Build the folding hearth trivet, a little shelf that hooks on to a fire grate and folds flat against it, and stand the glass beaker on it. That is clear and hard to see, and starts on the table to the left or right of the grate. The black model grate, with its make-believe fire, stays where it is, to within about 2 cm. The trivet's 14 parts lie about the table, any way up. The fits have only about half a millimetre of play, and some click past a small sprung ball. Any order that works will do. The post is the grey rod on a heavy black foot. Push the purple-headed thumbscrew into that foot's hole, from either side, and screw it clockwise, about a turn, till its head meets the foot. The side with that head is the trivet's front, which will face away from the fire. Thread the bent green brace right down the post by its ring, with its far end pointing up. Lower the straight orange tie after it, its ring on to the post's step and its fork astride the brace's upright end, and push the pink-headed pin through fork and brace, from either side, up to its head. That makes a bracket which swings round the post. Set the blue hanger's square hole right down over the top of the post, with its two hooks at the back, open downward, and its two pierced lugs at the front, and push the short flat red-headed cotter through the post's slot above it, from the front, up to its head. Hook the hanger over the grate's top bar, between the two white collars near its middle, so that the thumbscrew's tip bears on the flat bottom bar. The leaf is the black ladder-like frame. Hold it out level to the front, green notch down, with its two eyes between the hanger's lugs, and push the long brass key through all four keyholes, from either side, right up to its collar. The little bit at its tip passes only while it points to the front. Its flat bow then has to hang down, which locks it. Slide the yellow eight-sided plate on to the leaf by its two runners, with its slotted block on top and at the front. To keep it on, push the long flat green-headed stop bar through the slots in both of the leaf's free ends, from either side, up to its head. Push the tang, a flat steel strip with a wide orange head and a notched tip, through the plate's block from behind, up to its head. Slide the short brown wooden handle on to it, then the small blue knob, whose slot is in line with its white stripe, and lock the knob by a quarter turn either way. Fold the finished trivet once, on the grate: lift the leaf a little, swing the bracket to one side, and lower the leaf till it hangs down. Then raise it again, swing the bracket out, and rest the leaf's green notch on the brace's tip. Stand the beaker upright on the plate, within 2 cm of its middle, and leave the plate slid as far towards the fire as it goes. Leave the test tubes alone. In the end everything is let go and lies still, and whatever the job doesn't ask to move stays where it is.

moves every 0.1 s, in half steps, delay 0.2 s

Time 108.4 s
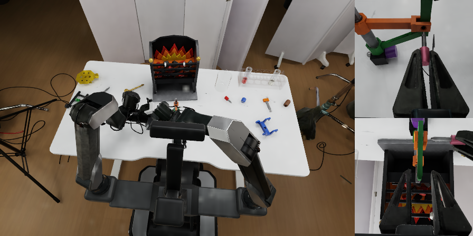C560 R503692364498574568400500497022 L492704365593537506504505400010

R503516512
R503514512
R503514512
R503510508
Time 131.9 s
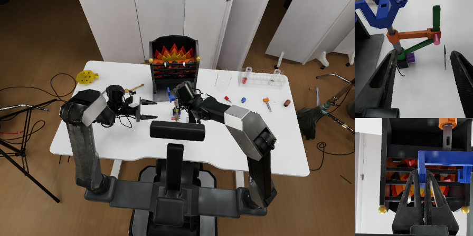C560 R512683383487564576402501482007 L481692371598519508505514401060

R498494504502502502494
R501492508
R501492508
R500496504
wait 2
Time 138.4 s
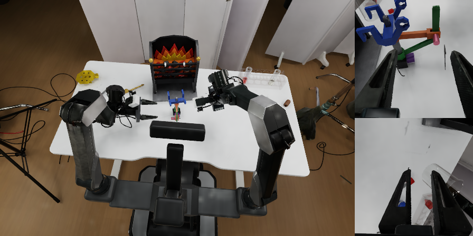C560 R542691387485584552483446582022 L481692371598519508505514401060

R528518524488530521500
R528520526488530519500
R530522525488530519500
R530522525488530521500
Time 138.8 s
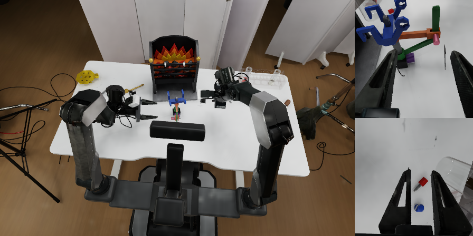C560 R548695391482586548512454588022 L481692371598519508505514401060

R533524527488530521500
R533524529488530521500
R535526531490530519500
R535528531490530519500
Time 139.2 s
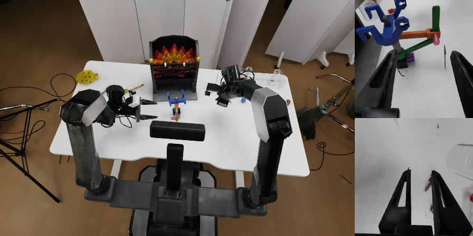C560 R554700396479587544537465586022 L481692371598519508505514401060

R537530531490530521500
R539532531488530521500
R543534530488530521500
R541534531490530519500
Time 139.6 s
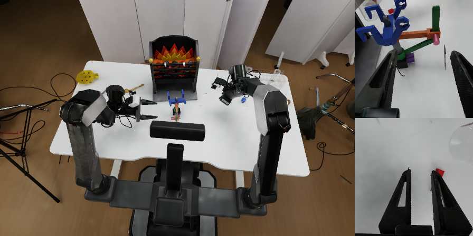C560 R560705401476587542556477580022 L481692371598519508505514401060

R528522520493520511500
R522518516495514510500
R521516514495516512500
R524516516497516510500
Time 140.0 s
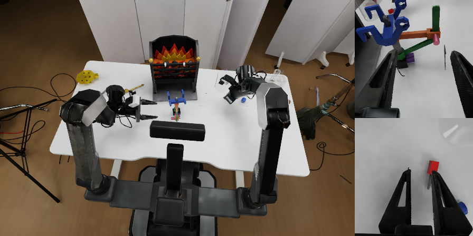C560 R566711405473587541569488571022 L481692371598519508505514401060

R521516512497512508500
R515512511497510508500
R513508509497508506500
R511508509498506504500
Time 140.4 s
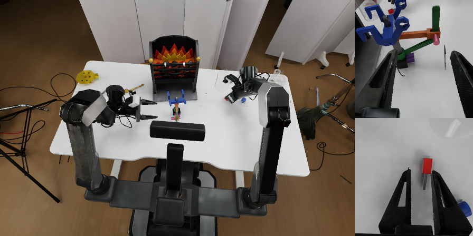C560 R571715408471587541577496564022 L481692371598519508505514401060

R509506507498506504500
R509506507499508506500
R509506507499508506500
R507504505
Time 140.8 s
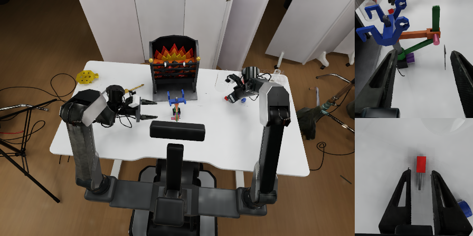C560 R573716409470587541580499560022 L481692371598519508505514401060

hold
R498496502
R498494504
R498494504
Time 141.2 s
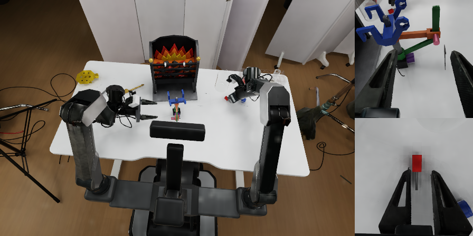C560 R573717409470587540581500559022 L481692371598519508505514401060

hold
hold
hold
R492512499
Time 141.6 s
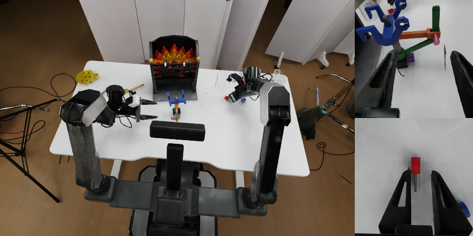C560 R573716410470586541581500559022 L481692371598519508505514401060

R486522499498498500500
R486528497
R486528497
R490522501500498498500
R492518503
